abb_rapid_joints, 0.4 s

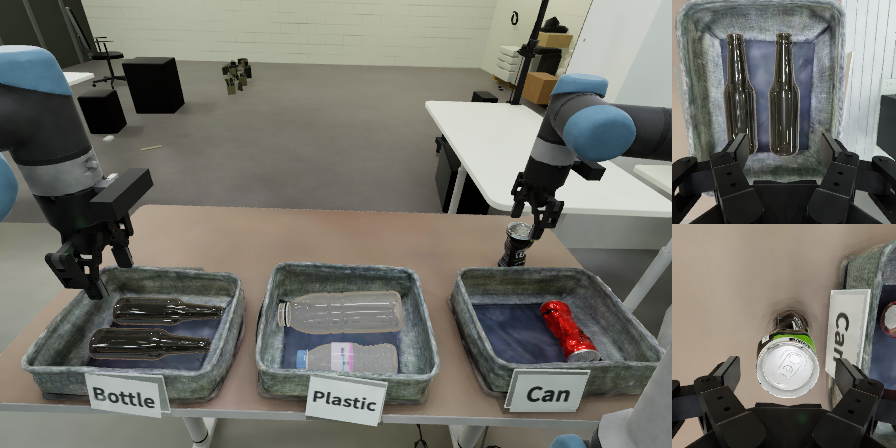R joints -195 -77 107 -119 -90 75, 551 -421 141, 0 0 -100, -100 0 0, 78. L joints -218 -114 131 -107 -90 53, 321 331 193, 0 0 -100, -100 2 0, 61. Camera -59 9 552, 83 -2 -56, -1 -100 2
T_ROB_R: MoveAbsJ [-194.9,-77.4,106.7,-119.3,-90.1,74.7], vmax, fine, tool0;
T_ROB_R: g_MoveTo 77.6;
T_ROB_L: MoveAbsJ [-218.2,-113.9,130.7,-106.7,-90.0,53.4], vmax, fine, tool0;
T_ROB_L: g_MoveTo 60.7;

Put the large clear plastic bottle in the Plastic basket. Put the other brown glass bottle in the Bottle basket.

T_ROB_R: MoveAbsJ [-194.9,-77.2,106.7,-119.4,-90.1,74.7], vmax, fine, tool0;
